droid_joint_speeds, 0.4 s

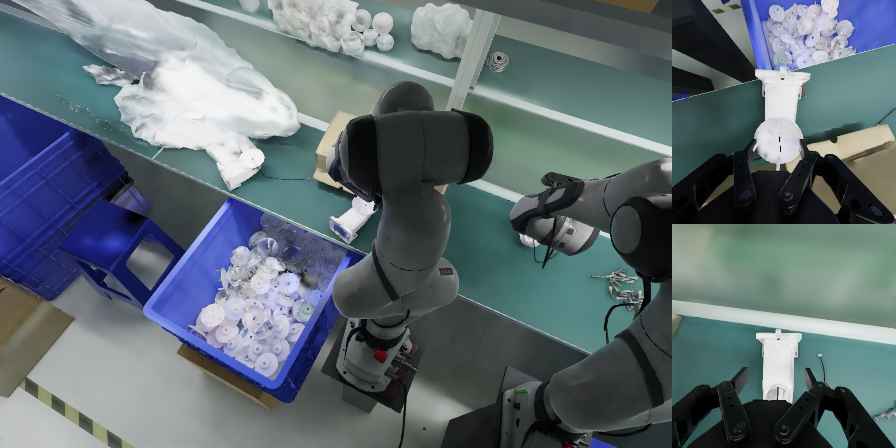R joints 35 16 -13 -147 26 185 -12, 522 -75 488, 39 6 -92, 14 -99 0, 88. L joints 35 1 -6 -155 9 155 -145, 347 423 485, -4 5 -100, 25 97 4, 72. Camera -329 188 1528, 46 23 -86, 45 -89 0

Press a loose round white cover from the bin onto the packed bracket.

[0.00, 0.00, 0.00, 0.00, 0.00, 0.00, 0.00, 0.00, 0.00, 0.04, 0.00, 0.07, -0.07, -0.06, 0.06, 0.03]
